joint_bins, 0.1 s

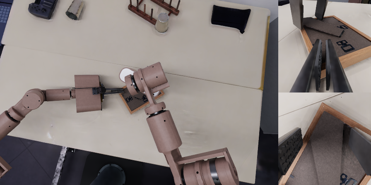R joints -26 102 49 -35 18 83 51, 612 -119 46, 29 -9 -95, -30 -95 -1, 62. L joints -111 -93 126 -71 -72 40 68, 544 -22 44, 30 -91 -30, -95 -32 0, 4. Camera 410 -137 895, 17 4 -99, 20 -98 -1

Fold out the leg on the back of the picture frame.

128 128 128 130 128 127 127 193 128 128 128 128 128 128 128 9
